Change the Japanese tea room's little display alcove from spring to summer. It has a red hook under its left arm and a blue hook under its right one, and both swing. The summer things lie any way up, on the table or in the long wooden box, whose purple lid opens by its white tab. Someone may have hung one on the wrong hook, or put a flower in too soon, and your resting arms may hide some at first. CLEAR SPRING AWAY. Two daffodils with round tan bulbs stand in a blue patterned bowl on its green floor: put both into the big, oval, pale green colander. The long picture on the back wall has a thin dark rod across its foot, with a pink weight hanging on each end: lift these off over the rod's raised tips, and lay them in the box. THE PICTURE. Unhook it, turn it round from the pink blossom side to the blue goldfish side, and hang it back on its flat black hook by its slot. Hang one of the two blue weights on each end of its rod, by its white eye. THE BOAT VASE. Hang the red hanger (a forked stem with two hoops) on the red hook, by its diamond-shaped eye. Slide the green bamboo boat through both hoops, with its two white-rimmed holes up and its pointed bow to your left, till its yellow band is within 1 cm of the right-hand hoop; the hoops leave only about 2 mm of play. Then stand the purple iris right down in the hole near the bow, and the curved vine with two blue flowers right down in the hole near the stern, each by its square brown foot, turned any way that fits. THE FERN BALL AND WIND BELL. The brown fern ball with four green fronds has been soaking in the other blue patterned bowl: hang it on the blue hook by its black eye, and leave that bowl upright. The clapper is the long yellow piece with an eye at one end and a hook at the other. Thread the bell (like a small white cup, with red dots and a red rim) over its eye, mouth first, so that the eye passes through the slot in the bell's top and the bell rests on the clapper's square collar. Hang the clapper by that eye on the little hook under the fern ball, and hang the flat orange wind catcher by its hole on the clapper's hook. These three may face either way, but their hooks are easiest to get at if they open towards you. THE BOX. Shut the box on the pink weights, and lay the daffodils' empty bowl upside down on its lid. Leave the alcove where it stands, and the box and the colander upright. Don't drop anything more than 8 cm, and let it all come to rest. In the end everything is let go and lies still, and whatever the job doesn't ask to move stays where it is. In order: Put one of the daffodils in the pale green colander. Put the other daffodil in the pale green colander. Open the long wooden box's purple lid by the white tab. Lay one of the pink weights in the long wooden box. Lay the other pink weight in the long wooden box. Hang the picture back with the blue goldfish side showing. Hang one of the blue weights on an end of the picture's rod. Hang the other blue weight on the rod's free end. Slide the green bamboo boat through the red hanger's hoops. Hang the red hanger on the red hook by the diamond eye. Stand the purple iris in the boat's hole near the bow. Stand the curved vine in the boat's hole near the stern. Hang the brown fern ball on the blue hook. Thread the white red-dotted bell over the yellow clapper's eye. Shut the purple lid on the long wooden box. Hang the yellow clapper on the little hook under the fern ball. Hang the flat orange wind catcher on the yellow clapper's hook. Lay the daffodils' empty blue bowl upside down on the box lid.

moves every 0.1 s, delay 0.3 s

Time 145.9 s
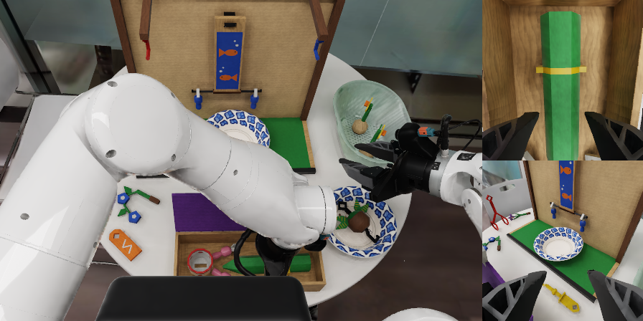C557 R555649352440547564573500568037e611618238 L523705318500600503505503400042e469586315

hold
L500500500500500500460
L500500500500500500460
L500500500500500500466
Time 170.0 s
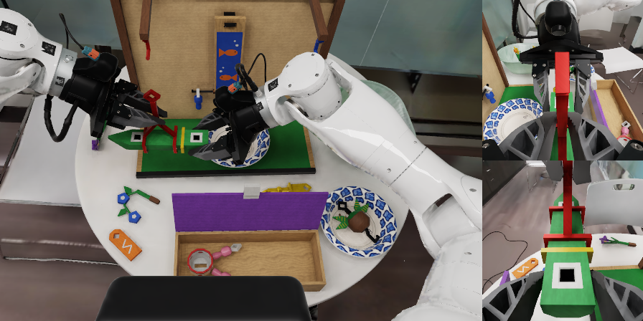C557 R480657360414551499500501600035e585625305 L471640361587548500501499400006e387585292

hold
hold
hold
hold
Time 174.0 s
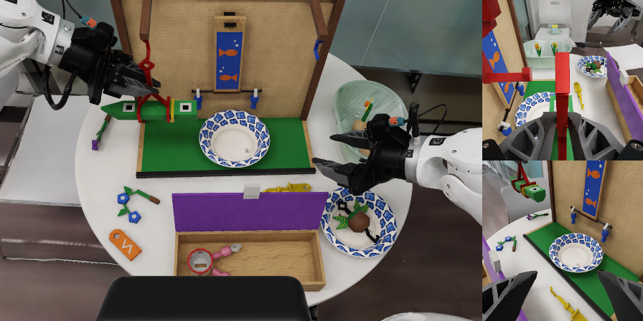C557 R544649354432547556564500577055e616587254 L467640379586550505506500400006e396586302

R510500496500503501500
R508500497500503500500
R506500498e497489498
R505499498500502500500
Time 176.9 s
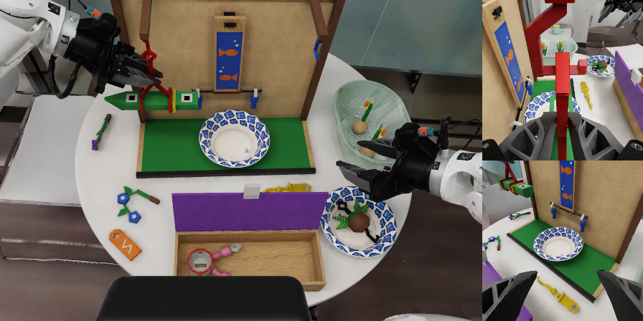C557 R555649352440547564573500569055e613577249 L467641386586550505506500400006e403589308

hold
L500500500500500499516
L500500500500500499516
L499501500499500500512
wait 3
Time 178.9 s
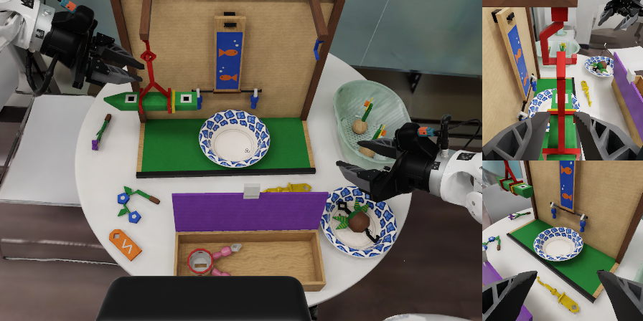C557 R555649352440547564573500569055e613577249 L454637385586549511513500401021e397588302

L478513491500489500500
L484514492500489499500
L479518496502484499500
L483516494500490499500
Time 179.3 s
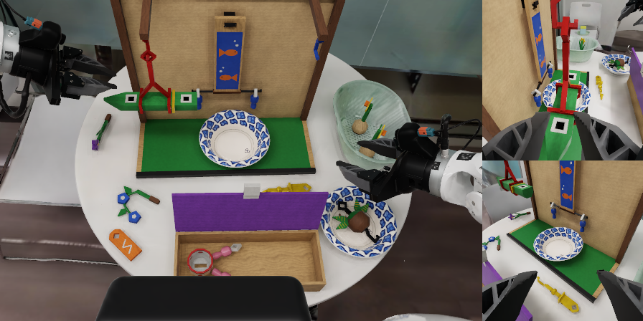C557 R555649352440547564573500569055e613577249 L445642382584549525529501404021e386588290

L488517495500490498505
L482522499501484498505
L479531496500482498500
L483532498501483498500
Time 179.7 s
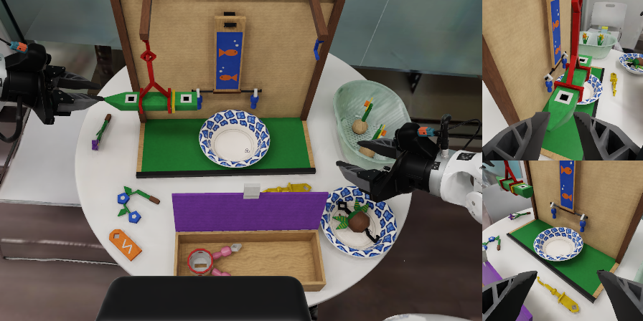C557 R555649352440547564573500569055e613577249 L438647382578546543547503412023e380591281

L491520497500490498500
L492521498500490498500
L488527503501485498500
L491525497499490499500
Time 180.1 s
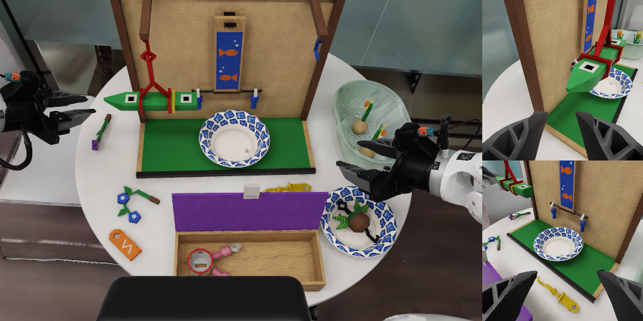C557 R555649352440547564573500569055e613577249 L430659381567544559565502424025e376594273

L493524498500490499500e498510495
L490528503501485498500e500512498
L493527498500489498500
L494525500500490499500
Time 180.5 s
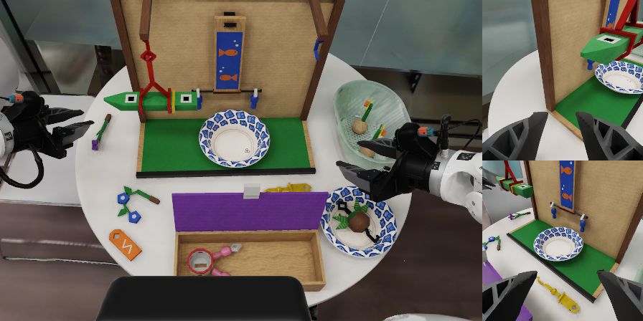C557 R555649352440547564573500569055e613577249 L426667383556541572578502438025e376597272

L493531502500486499500
L495530498500489499500
L496530497500490499500
L493531500500487499500
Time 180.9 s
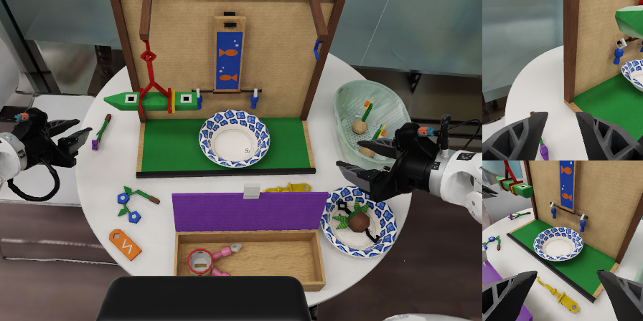C557 R555649352440547564573500569055e613577249 L421679384541539582589501455025e376601273

L495532499499489500500
L498518499500495500500
L498514499500495500500
L495516499500493500500
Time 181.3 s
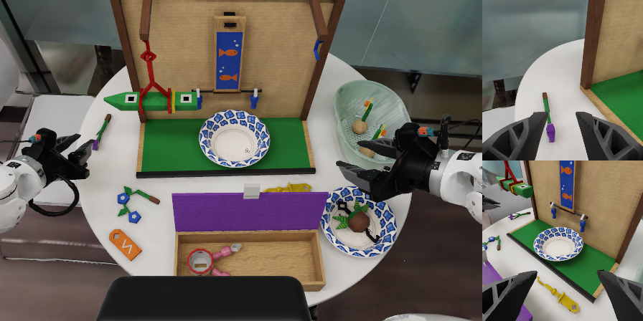C557 R555649352440547564573500569055e613577249 L420691384528538588595500470025e379605277

L498516498500495500500
L497513499500496500500
L498511499500496500500e503510501
L498509499500497500500e502509500
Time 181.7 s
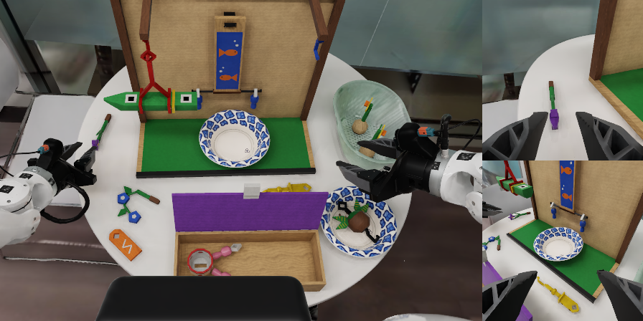C557 R555649352440547564573500569055e613577249 L419696384522538590597500477025e380608280

L499507500500497500500
L498506501501497500500
L499507500501497500500
L498506500
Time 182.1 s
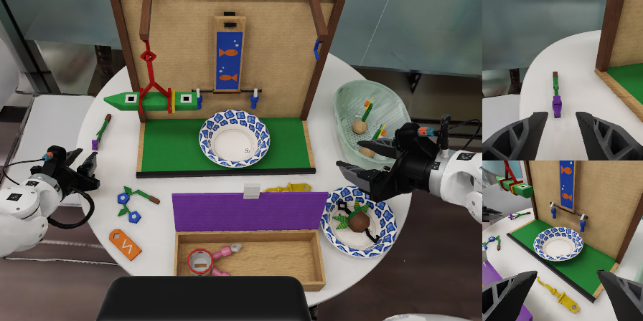C557 R554649352440547564573500569055e613577249 L418700383516538591598500482025e382611281

L500503500
hold
hold
hold
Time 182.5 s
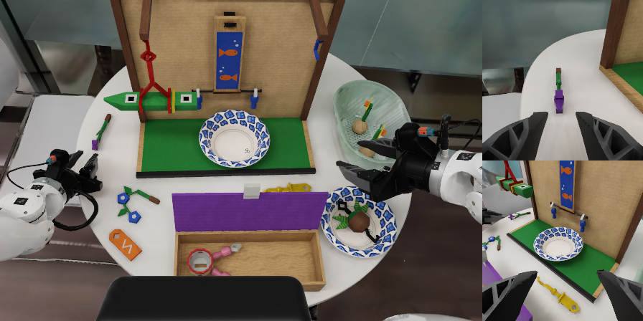C557 R554649352440547564573500569055e613577249 L418703383514537592599500485025e383613283

L501503510
L502507518
L502506519
L500505513499499501500
L500504511
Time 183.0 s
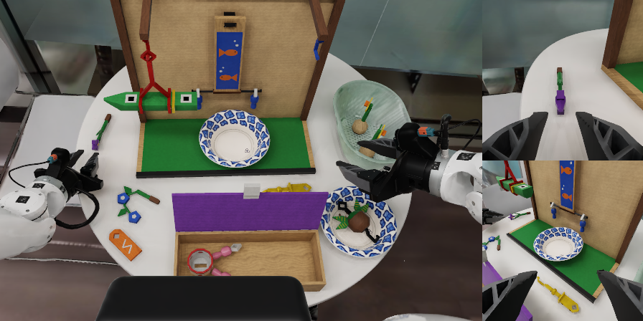C557 R554649352440547564573500569055e613577249 L418704387514537592599499485025e384614285

L501503510
L501503508
L501503506
L501503507
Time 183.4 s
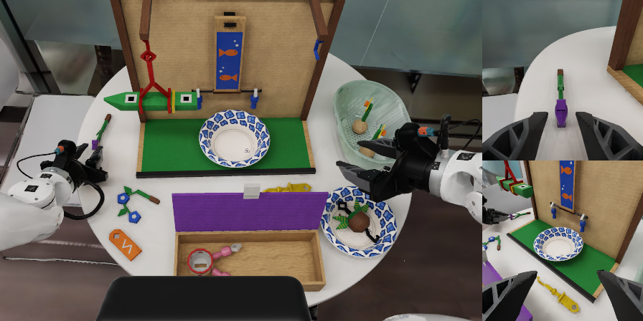C557 R554649352440547564573500569055e613577249 L418706392513538592599500486025e388616288

L501503507
L501503506
L500502504500500500475
L500500501500500500475
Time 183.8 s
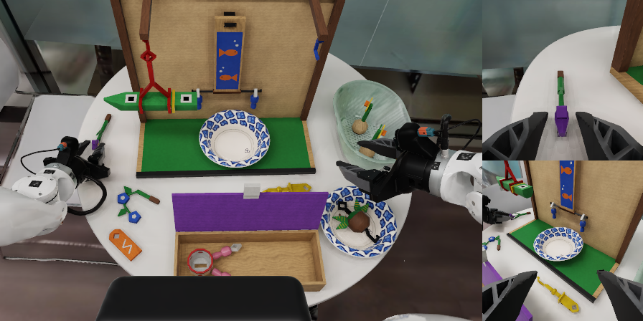C557 R554649352440547564573500569055e613577249 L419707395513538592599500486025e389618290

L500500500500500500488
L500500500500500500489
L500500500500500500489
hold
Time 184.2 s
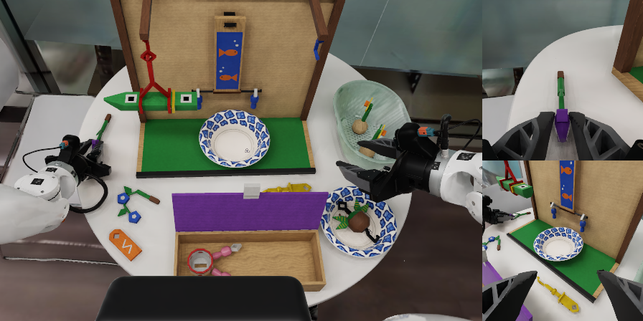C557 R554649352440547564573500569055e614578249 L419708396513538592599500486012e389617290

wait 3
R487500505507497499495 L501485499
R474499511514494498495 L502471498
R471499509514493498491 L513470493499502500490
R476498508512494498494 L524478485496503500490
R479498508511495498500 L528481482495503500490
R478498507511495498493 L527480483496503500490
R478498507511495498493 L528480482496503500490
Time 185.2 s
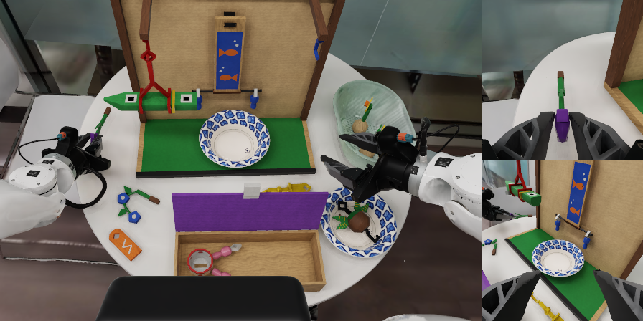C557 R545649356435537567566483573046e615584253 L424698393514541590599500484012e386612287

R478498508511495499500 L528481482495503501490
R479498508511495499494 L528480483494504501490
R481499509511495498494 L527480483494504501490e495494493
R481498510512495498500 L527479484494503501490e496495494
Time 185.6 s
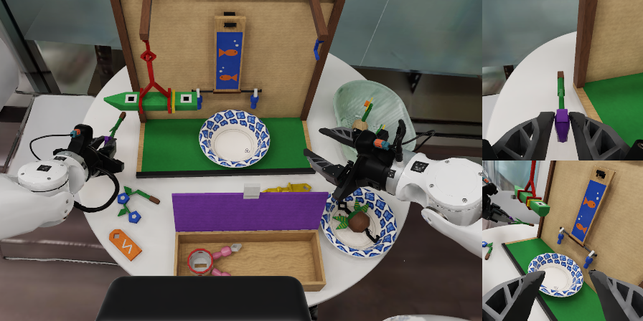C557 R536648359431527567560469574040e616591257 L434690386517548586598500481012e383607285

R489498507507497499500 L517486491497502500490
R489499506506497499494 L518485491497503500490
R484499508510496498494 L521484486494503502490
R480498510511496499500 L529477485494504501490
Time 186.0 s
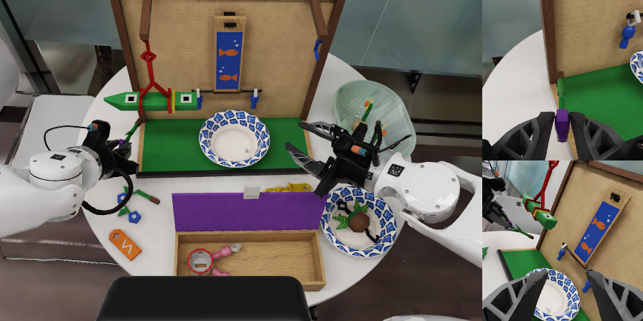C557 R528648361427519565554457573034e616600261 L445684380520555581597499476012e381604283

R489498507506498499500 L518485492497503500490
R490498506507497499495 L517485493496503501490
R485499508511496498495 L522483488493504503490
R481499510511496498500 L530475488494505502490
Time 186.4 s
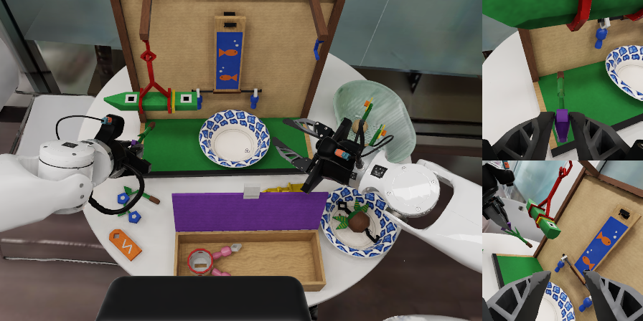C557 R522647364424513563549447570029e614608264 L453678375522562576596499473012e382601284

R480498510511495498500 L529476488494505502490
R481497510511495498500 L528475490494505502490
R481499509511495498500 L528475491494505502490
R489500506506497499500 L517484496497504501490e506499508
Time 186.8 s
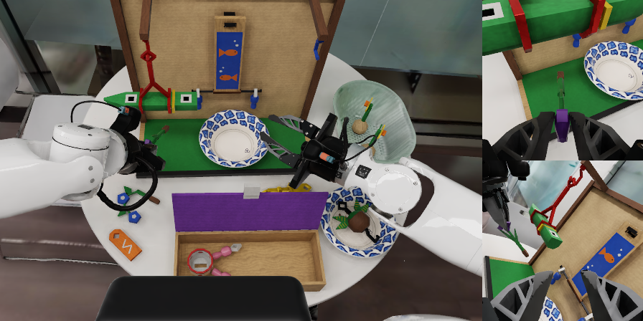C557 R514647367420506559542435563025e612615268 L462671369523571566595499468012e384598288

R489500507506498499500e492517506 L516483498498504501490e506499508
R484499509510496498500e488521510 L520480496496504502490
R480498509511495499500 L527471497497505502490
R490499507506498499500 L515482500499503501490
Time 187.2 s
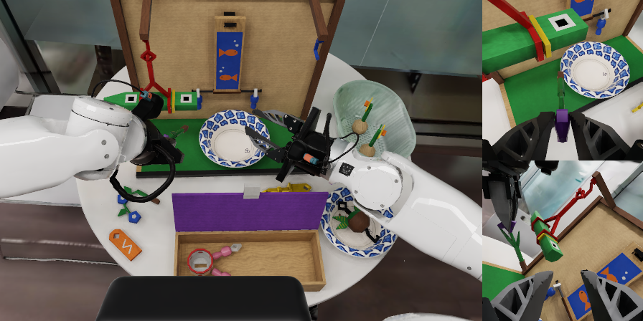C557 R508646369416501555536426557025e608623273 L470664366525577559593499462012e387595293

R498500503 L514482503500503501490
R501500502 L519478502499504502490
R501500502 L523472503500504502490
R501500502 L514482503
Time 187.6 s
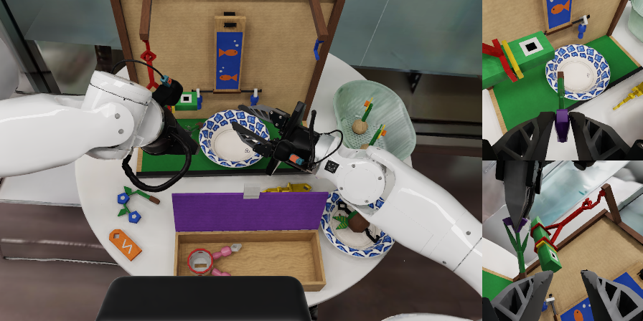C557 R502646371414497551533421551025e605628276 L478656365527580554590499457012e392592298

R501500502 L510485505501502501490
R501500502 L509486505501502501490
L510485505502502500490
L508488503502502501490
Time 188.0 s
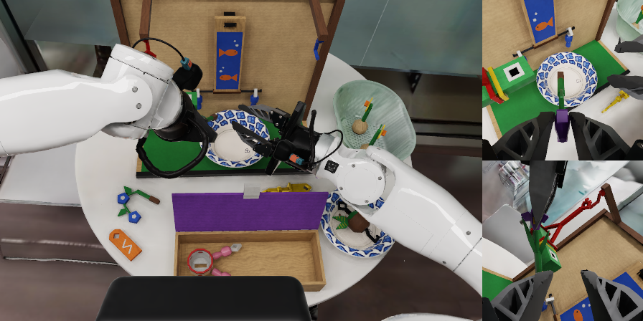C557 R503646371414497551533421551025e605628276 L485648366527581553588501453012e397588302

L506491503
L505492503
L503493502501501500490
L504493502
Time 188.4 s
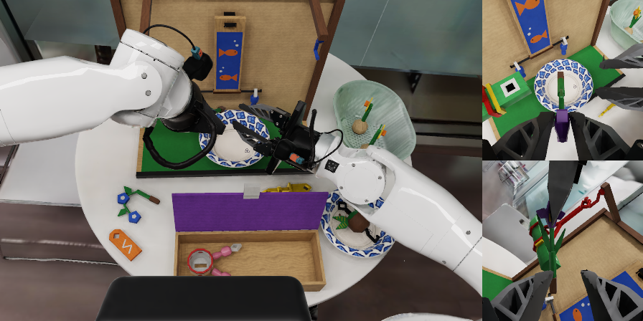C557 R503646371414497551533421551025e605628276 L489643368528580554587503451012e399586304

L504494502
L504494502501501501490
L502495502
L501497501
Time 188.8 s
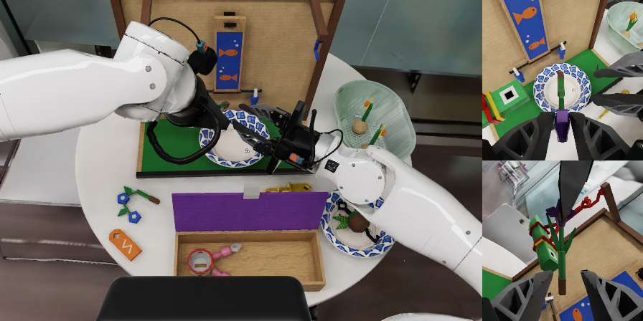C557 R503646371414497551533421551025e605628276 L491641369529579554586503450012e401585305

hold
hold
hold
R493500506
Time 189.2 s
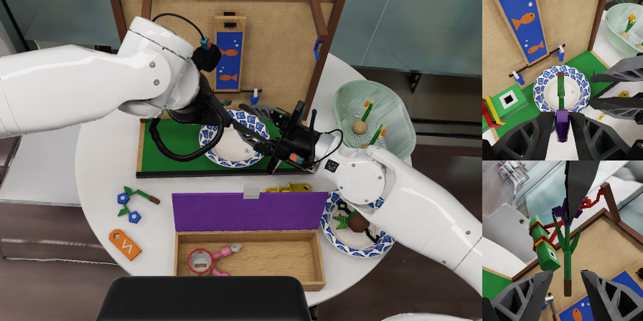C557 R503646371414497551533421551025e604629277 L491640369528579554586504449012e401584306

R487501511501500501500
R488500508
R490501507
R491500507
R492500505
R495501504
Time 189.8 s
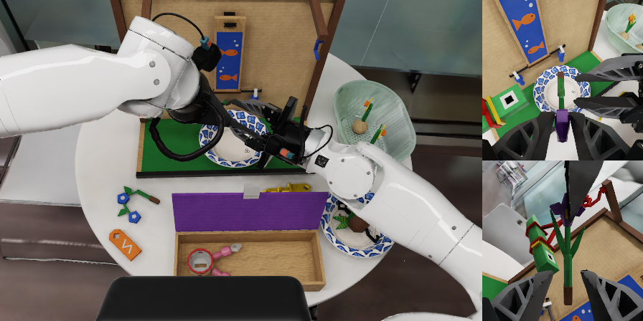C557 R498646375414496551534420550025e601632279 L491640369528579554586504449012e401584306

R495501503
R494500503
R494500503
R495500503
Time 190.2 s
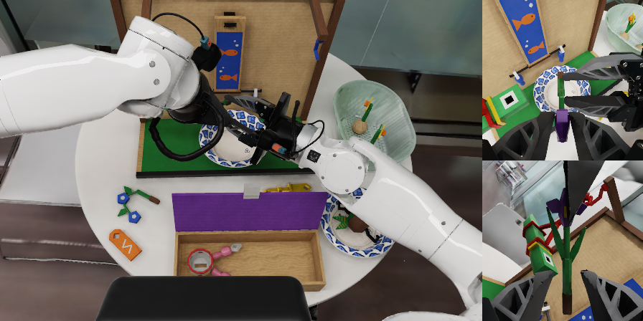C557 R495646377414495551534420550025e599633282 L491640369528579554586504449012e401584306

R496500502
R497500501500500500476
R499501500500500500476
R500501499500500500490
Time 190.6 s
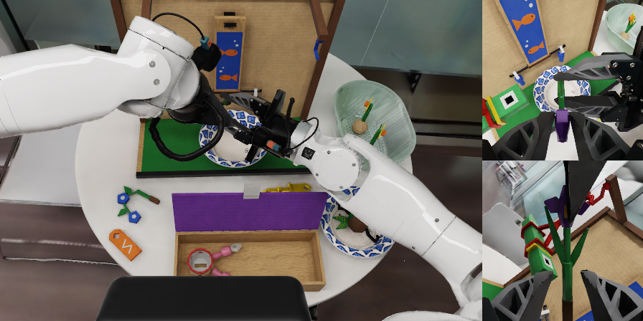C557 R493646378414495551534420550025e598634283 L491640369528579554586504449012e401584306

R500501499500500500495
R500500500500500500495
R500500499500500500495
hold
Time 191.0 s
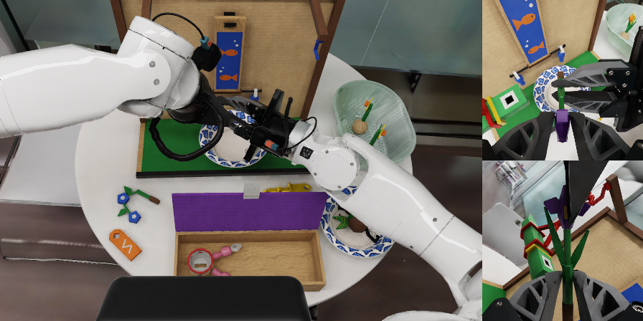C557 R493646378414495551534420550007e597635283 L491640369528579554586504449012e401584306

hold
hold
hold
L500500500500500500514
L500500500500500500505
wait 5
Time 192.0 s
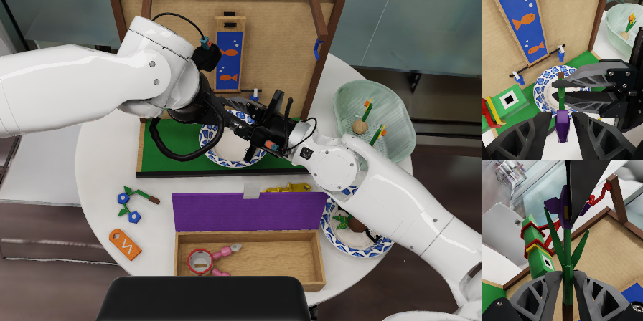C557 R493646378414495551534420550007e597635283 L491640369528579554586504449017e401584306

L500500500500500500514
L500500500500500500514
L500500500500500500508
hold
hold
